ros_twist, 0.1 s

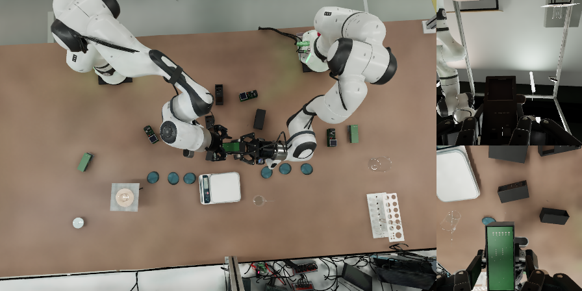R 455 18 301, 7 57 -82, -99 10 -2, 62. L 462 38 268, -9 -95 29, 100 -9 0, 41. Camera 584 -39 1525, -11 1 -99, 7 100 0

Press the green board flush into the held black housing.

right_twist: {linear: {x: 0.004, y: 0.001, z: 0.000}, angular: {x: 0.00, y: 0.00, z: 0.00}}
right_gripper: {position: 0.062}
left_twist: {linear: {x: 0.000, y: 0.000, z: 0.000}, angular: {x: 0.00, y: 0.00, z: 0.00}}
left_gripper: {position: 0.001}
